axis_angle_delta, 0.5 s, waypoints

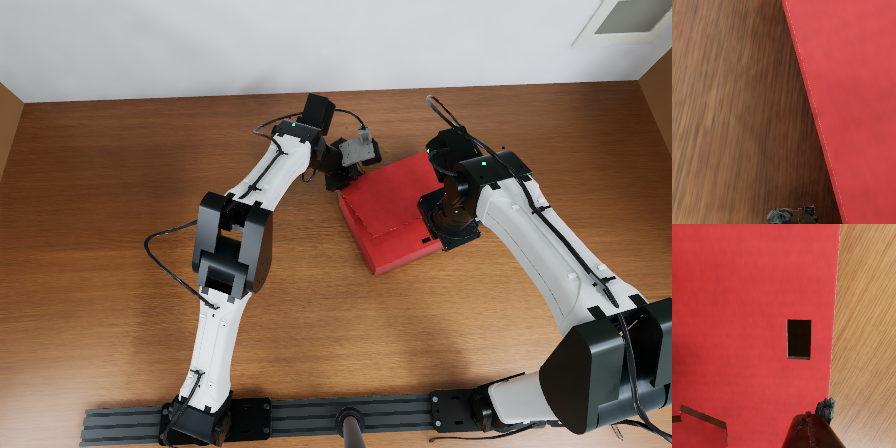R 313 -174 126, 8 2 -100, -93 -35 -8, 0. L 484 -47 38, 4 -66 -75, -99 -11 4, 0. Camera 68 20 797, 37 -1 -93, -4 -100 -1

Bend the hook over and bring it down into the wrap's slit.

right position: 0.8 0.4 0.9; rotation: 0.55 -0.84 0.01 2.0
